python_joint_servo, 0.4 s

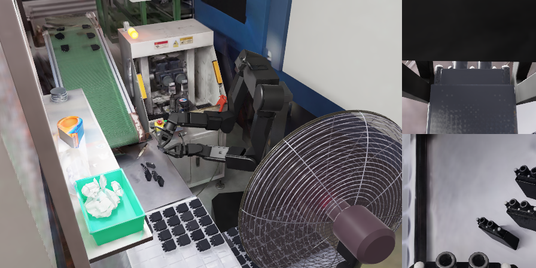R joints -21 -10 10 -82 -41 -10 65, 510 34 116, 46 71 -54, 14 -65 -75, 47. L joints 7 3 -32 72 -53 38 -20, 479 50 96, 99 11 11, 16 -66 -74, 47. Camera 468 1565 1235, -9 -82 -56, -99 11 0
right.servo_j([-0.371, -0.174, 0.171, -1.437, -0.724, -0.178, 1.129])
right.gripper.move(0.047)
left.servo_j([0.117, 0.058, -0.557, 1.258, -0.926, 0.655, -0.356])
left.gripper.move(0.047)

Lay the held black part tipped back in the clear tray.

right.servo_j([-0.373, -0.174, 0.172, -1.437, -0.724, -0.174, 1.134])
right.gripper.move(0.060)
left.servo_j([0.121, 0.056, -0.559, 1.258, -0.931, 0.653, -0.366])
left.gripper.move(0.037)
